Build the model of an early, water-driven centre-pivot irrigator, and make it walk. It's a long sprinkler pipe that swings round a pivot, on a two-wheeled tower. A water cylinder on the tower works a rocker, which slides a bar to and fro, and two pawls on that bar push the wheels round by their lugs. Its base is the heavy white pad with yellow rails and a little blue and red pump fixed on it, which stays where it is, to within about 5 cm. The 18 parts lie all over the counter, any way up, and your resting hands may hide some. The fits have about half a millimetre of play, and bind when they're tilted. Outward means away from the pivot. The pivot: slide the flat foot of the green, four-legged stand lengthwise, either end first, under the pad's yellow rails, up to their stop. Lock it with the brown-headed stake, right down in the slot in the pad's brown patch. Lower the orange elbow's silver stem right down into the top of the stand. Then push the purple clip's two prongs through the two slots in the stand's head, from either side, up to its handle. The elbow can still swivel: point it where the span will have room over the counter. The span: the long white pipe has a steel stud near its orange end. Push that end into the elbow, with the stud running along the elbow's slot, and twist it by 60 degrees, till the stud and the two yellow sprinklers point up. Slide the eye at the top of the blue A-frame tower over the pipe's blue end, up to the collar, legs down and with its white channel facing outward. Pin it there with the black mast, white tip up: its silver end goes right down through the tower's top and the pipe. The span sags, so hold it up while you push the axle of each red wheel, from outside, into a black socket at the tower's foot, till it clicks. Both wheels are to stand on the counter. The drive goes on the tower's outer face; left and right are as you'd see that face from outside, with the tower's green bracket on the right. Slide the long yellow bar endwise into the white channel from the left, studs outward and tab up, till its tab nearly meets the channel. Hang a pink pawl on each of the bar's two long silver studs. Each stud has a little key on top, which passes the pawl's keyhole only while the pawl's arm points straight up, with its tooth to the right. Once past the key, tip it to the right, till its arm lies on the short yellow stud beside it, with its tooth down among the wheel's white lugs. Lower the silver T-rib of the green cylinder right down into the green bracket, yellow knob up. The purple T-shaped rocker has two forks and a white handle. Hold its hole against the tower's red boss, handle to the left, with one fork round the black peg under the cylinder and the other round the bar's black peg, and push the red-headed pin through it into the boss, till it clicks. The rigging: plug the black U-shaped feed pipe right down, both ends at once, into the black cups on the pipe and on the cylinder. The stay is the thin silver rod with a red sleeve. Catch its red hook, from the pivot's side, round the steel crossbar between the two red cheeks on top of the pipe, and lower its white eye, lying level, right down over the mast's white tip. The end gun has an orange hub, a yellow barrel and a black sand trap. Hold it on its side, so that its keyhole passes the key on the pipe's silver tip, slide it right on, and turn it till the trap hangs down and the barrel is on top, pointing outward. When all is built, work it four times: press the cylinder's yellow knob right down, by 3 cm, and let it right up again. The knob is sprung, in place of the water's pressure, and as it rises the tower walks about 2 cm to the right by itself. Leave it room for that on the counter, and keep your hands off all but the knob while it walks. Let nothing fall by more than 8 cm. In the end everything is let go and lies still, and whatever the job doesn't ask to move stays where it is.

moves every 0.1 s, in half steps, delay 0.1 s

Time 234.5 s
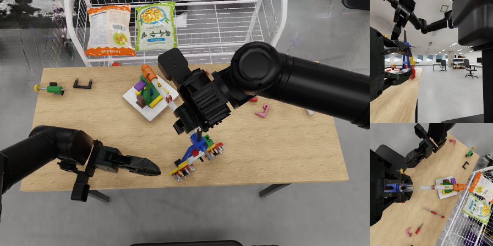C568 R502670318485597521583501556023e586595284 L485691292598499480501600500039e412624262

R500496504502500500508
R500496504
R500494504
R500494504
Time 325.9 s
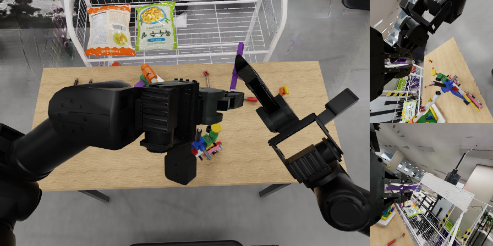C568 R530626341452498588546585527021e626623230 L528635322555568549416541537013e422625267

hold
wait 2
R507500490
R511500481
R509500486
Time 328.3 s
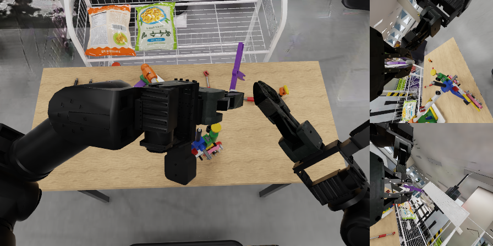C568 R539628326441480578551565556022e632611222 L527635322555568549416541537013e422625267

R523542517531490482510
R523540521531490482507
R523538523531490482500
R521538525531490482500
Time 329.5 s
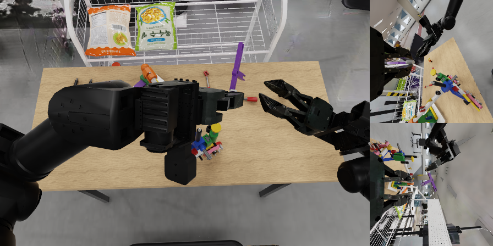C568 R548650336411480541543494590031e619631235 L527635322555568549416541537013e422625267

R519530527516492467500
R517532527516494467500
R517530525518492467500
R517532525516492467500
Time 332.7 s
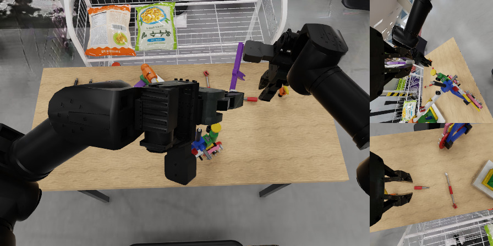C568 R563701358485599500512501599031e590615277 L527635322555568549416541537013e422625267

R506500502
hold
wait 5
R498518502500500498500
R496538502
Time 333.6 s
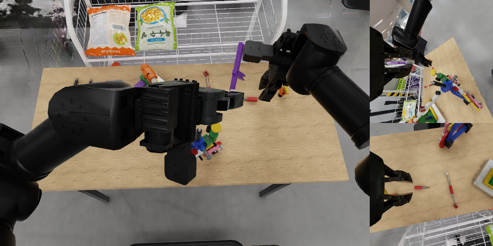C568 R563701358486599501512501599031e589615277 L527635322555568549416541537013e422625267

R494544496
R500540494
R498532496
R496528496
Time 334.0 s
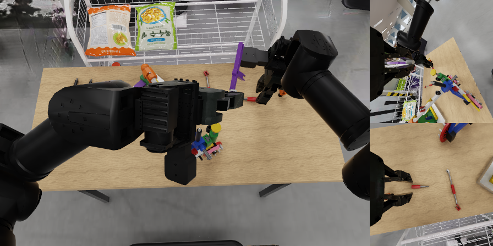C568 R562708359486599501512501599031e584618278 L527635322555568549416541537013e422625267

R500518494498500500469
R500508494498500500469
R500504496500500500479
R500504496500500500488
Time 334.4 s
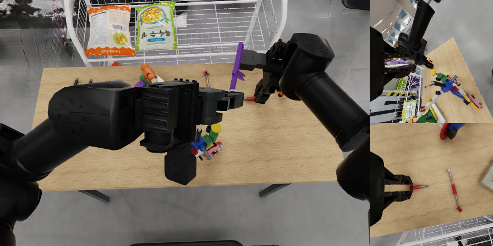C568 R562711359486599501512501599013e582618278 L527635322555568549416541537013e422625267

R500504496498500500488
R500504496498502500488
R500494496
R500486496
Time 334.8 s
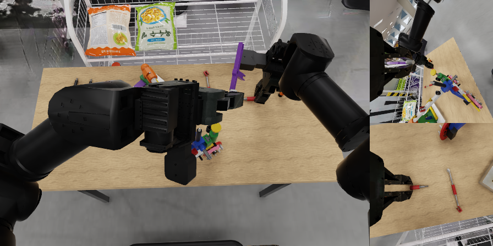C568 R562711359487599500512501599013e583618278 L527635322555568549416541537013e422625267

R500472498
R498460502
R498472502
R498492502
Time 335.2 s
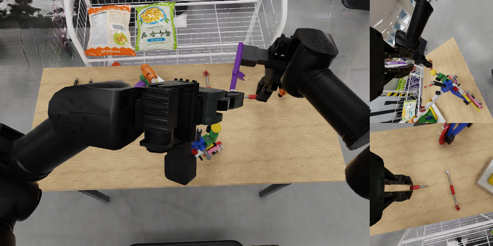C568 R562705358487599500512501599013e586617278 L527635322555568549416541537013e422625267

hold
hold
hold
hold
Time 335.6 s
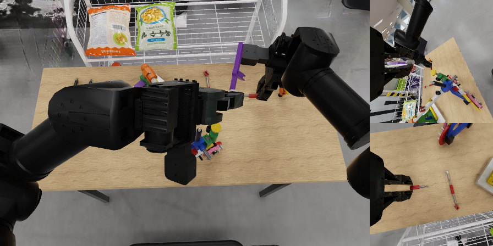C568 R562705359487599500512501599013e586616278 L527635322555568549416541537013e422624268

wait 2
R498464496494504506490 L521476479504504504490
R498430494485510511490 L540450460508510508490
R503408486481516515490 L561430441510518509490
R506410462477518517490 L561426439511516511490
R509428454479516515490 L544460436512516509490
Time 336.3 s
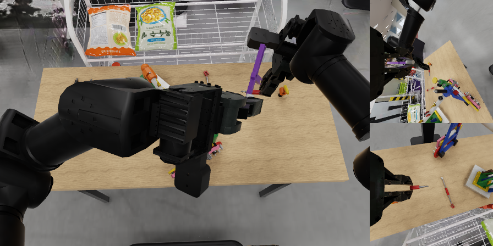C568 R562691354478597489519516597013e588611279 L536625313554569548417534545013e428620273

R504440456481512515490 L524496437510514509490e501468514
R500452456483510513490 L513512443505512510490e491468512
R504454460485512511490 L497528452505512510490
R500454456485510511490 L480548461505510510490
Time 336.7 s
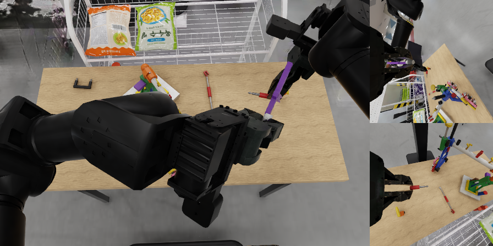C568 R563680344466591478526532591013e596608277 L540624301554570547420526554013e431614276

R502454456485510511490 L474558462503512510490
R502470472490508507490e527472491 L486538471502508506490e472500490
R500472472490508507490e527468491 L481538475502506506490e471500488
R502464458486510507490 L473548472504510508490
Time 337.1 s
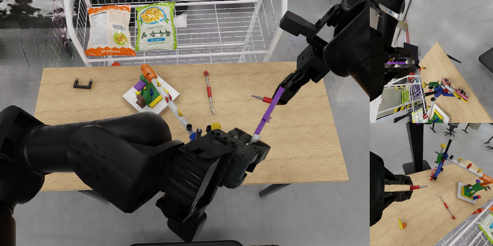C568 R563672336457586471529543585013e602605274 L536633295553572545422520560013e426616274

R501462450483510511490 L468560466503512510490
R498474466490506507490 L479540475502508506490
R496478466490508507490 L479540479500508506490
R489472451485510511490e529476480 L469550482502510508490
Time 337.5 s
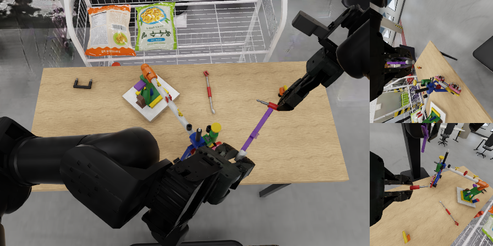C568 R563666327450580466532553579013e608602271 L530643290552574543425514565013e420619270

R493468446483510511490e533472478 L463560478501512510490
R500478466490506503490 L477540483500508508490
R490484463490506507490 L477540487500506508490
R483480449485510511490 L469552486502510508490
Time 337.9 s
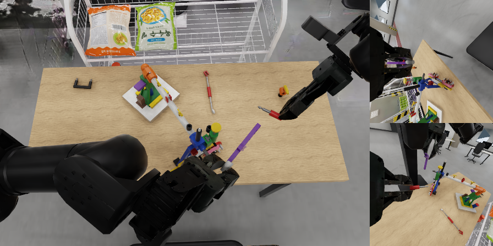C568 R561661318442572462532563571013e613598267 L524652287550577541429509570013e414620266

R485478443483512511490 L461562482499512510490
R488486461488506507490e517486485 L475540487500506506490
R486492461488506507490e515486485 L475540489500506506490
R481488451486510507490 L469554486499510510490
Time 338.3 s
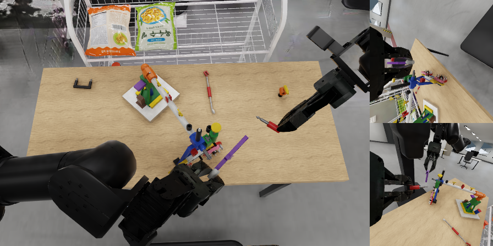C568 R558657310435564459532571562013e617598263 L519661285548579539432505573013e409622262

R479488441483510509490 L461562488499510512490
R484494459490506507490 L474542491498506508490
R482504459488508507490 L474542499498506508490
R473506446483510511490 L468554504499510510490
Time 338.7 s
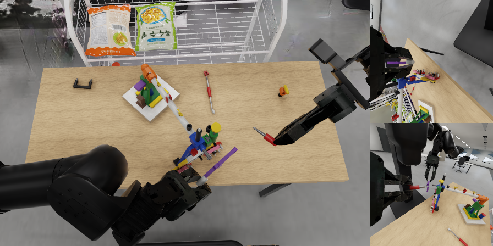C568 R553655300428555458531580552013e621599258 L512672282545582535438501578013e405623258

R473510438479510513490 L460564506497510512490
R471518440479512513490 L467546518498506508490e489508483
R471528440479512511490 L470528530500502506490e493504490
R475530445481510511490e514510473 L476516535500502504490
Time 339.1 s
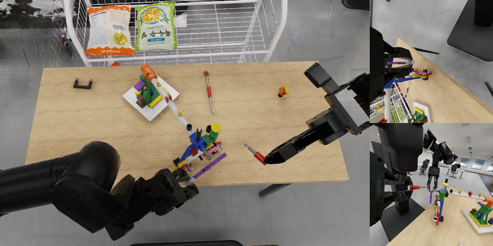C568 R547658288420542458527589538013e624603252 L505682285542585531443498582013e403623255

R473534450483510513490e511510475 L487508521
R475544451481512511490 L495500512
R475544451479512511490
R475544453479510511490
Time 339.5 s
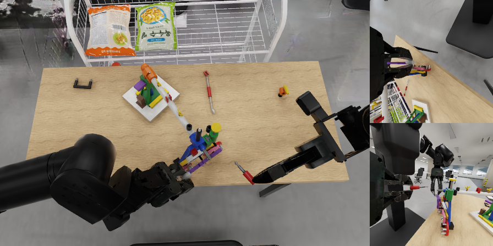C568 R541665278413529461521595524013e626607247 L503684288541586531444497583013e402623255

R472548454479512513490
R472546458479512511490
R467544472479510511490
R463538488481510511490
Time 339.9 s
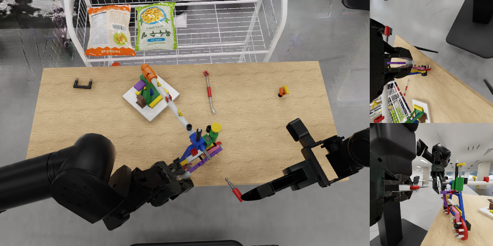C568 R534673270408516465513599510013e625613244 L503684288541586531444497583013e402623255

R466534492483510509490
R478526495490508505490
R484514505492504504490
R487504513494504504490
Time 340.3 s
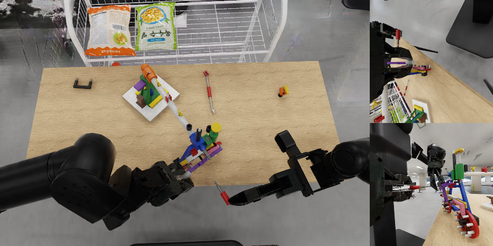C568 R528679270405507469508600500013e622619245 L503684288541586531444497583013e402623255

R489500515496502504490
R493502514496502502490
R491500512
R493500512496502502490
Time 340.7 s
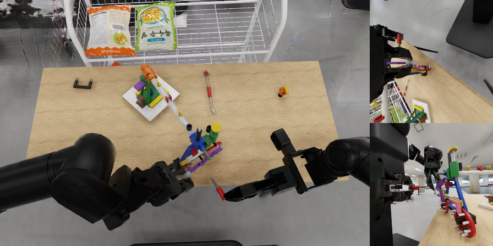C568 R526679273404504471505600497013e619622247 L503684288541586531444497583013e402623255

R493498512
R493500510
R496500506
hold
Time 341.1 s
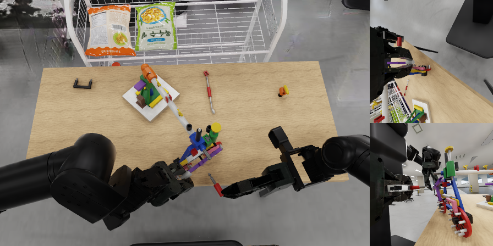C568 R524679275404503472504600495013e618623248 L503684288541586531444497583013e402623255

hold
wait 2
L498500502496502498490
L498500506494502496490
L493502514494500496490
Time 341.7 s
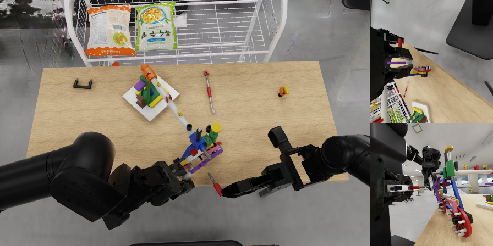C568 R524680275404503472504600495013e617623248 L503684288543586528445500583013e402622255

L493502512492502496490
L491500512
L491500512
L492502508
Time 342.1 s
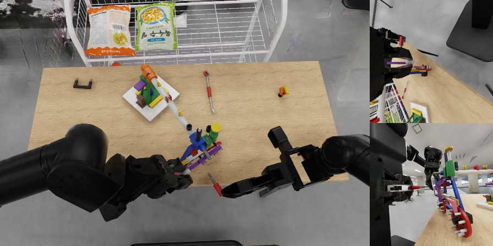C568 R524679275404503472504600495013e617623248 L503684290545586525446505584013e401621254

L491502510
L491500510
L494500508
L492502508
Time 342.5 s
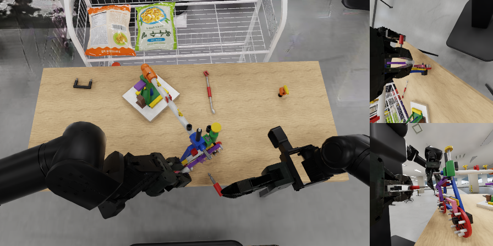C568 R524679275404503472504600495013e617623248 L502684291545586524446505584013e400621254

L489502509
L489502509
L490502507
L492500506
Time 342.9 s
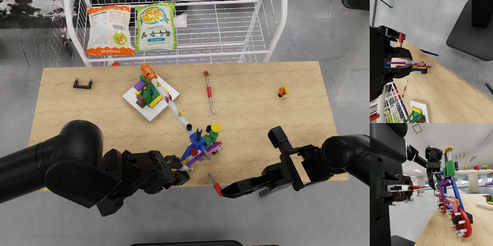C568 R524679275404503472504600495013e617623248 L501684292545586524446505584013e400620254

L492500506
L494502504
L496502504
L496500504
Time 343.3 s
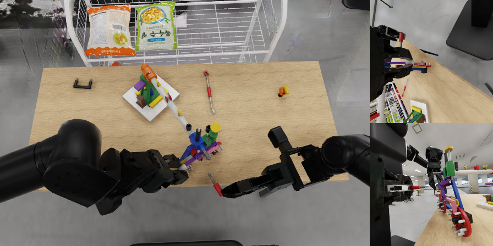C568 R524679275404503472504600495013e617623248 L500684293545586524446505584013e399620254

L496500504
L496502504
L498502502
L496502502
L496502502
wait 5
L496500502498500500490
L496500504496502498490
L496502504
L496502504
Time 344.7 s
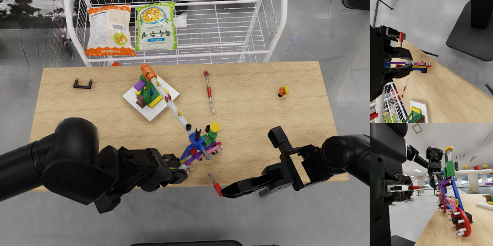C568 R524679275404503472504600495013e617623248 L500684293547586523447507584013e399620254

L496500504
L498500504
L498502504
L498502504
L498500504
L498500504
L498502504
L498502504
L498500504
L498500504
L498502504
L498502504
L498500504
L498500504
L498502504
L498502504
L498500504
L498500504
L498502504
L498502504
L498500504
L498500504
L498502504
R496498502502500502490 L498502504
R494498502504500502490 L498500504
R492500506 L498500504
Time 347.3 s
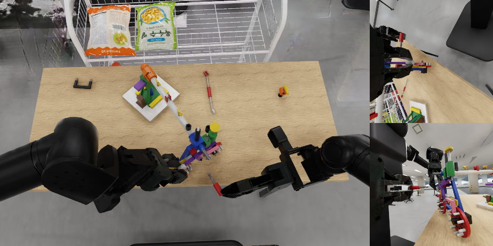C568 R524679275404502472504600496013e617623249 L500684293547586522447507584013e399620254

R491500510 L498502504
R491500514 L498502504
R493500514 L498500504
R493500514 L498500504
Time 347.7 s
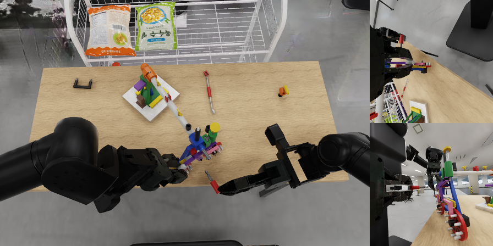C568 R522679277404502472503600496013e616624250 L500684293547586522447507584013e399620254

R493498512 L498502504
R493498514 L498502504
R493498514 L498500504
R493498514 L498500504
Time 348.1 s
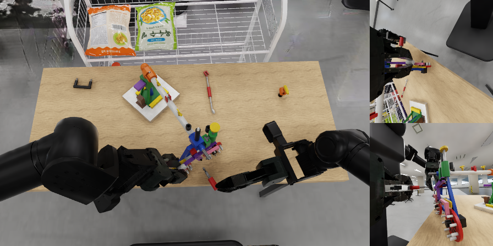C568 R521679279404502472504600496013e614624251 L500684293547586522447507584013e399620254

R493500514 L498502504
R493498514 L498502504
R493498512 L498500504
R493500514 L498500504
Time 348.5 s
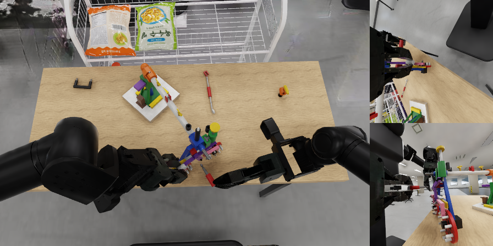C568 R519679281404502472504600496013e613625253 L500684293547586522447507584013e399620254

R493500514 L498502504
R495500512 L498502504
R493500512 L498500504
R493500514 L498500504
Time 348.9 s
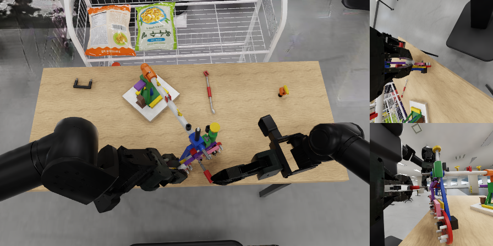C568 R518679283404502472503600496013e611625255 L500684293547586522447507584013e399620254

R493500512 L498502504
R496500508 L498502504
R496500506 L498500504
R498500508 L498500504
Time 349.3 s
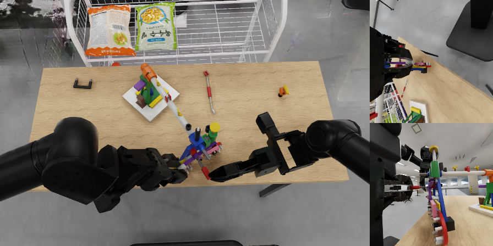C568 R517679285404502472503600497013e609626256 L500684293547586522447507584013e399620254

R496500508 L498502504
R496500506 L498502504
R496502506 L498500504
R496502506 L498500504
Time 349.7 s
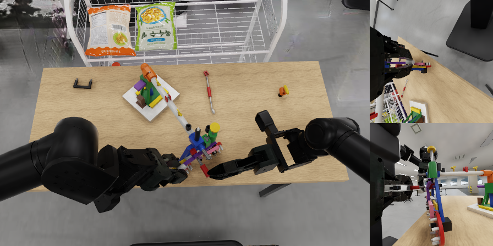C568 R516679287404502472503600497013e609626257 L500684293547586522447507584013e399620254

R494500506 L498500504
R494500508 L498500504
R493502510 L498500504
R491502512
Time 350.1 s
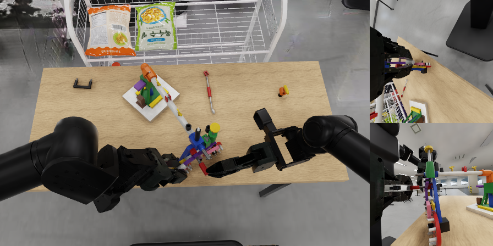C568 R515679288404502472503600496013e607626258 L499684293546586522447507584013e399619254

R500500500
R500500500500500500490
hold
hold
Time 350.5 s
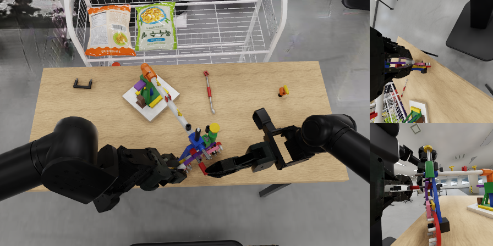C568 R515679288404502471503600495013e606626259 L499684293546586522447507584013e399619254

hold
hold
R498500504
R496500506
R496500508
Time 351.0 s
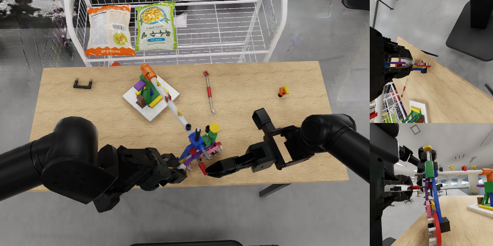C568 R515679288404502471503600495013e606626259 L499684293546586522447507584013e399619254

R500500500
R500500500500500500490
hold
hold
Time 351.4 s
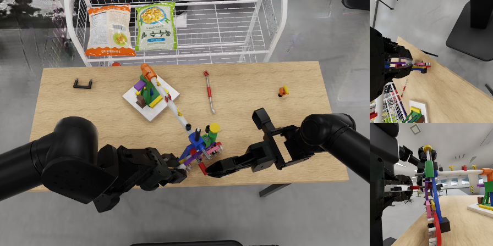C568 R515679288404502471503600494013e606626259 L499684293546586522447507584013e399619254

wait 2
R500500498
R502500496
R504500494
R504500494
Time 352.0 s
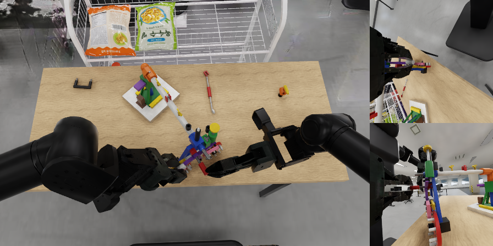C568 R515679288404502471504600494013e606626259 L499684293546586522447507584013e399619254

R502500494
R500500496
hold
hold
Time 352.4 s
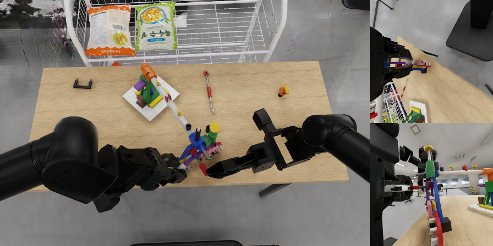C568 R515679288404502471504600494013e606626259 L499684293546586522447507584013e399619254

R500502502502500502490
R498504506506498502490
R496502508
R496500508
R500500500
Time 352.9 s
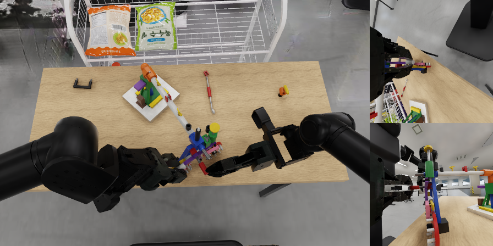C568 R515679288405501470503600496013e606627260 L499684293546586523447507584013e399619254

hold
hold
hold
hold
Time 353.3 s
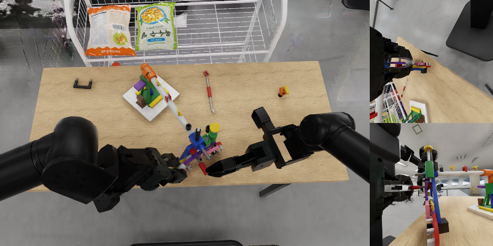C568 R515679288405502470503600497013e606626260 L499684293546586523447507584013e399619254

R498500504
R496500506
R496500508
R500500500
R500500500500500500490
hold
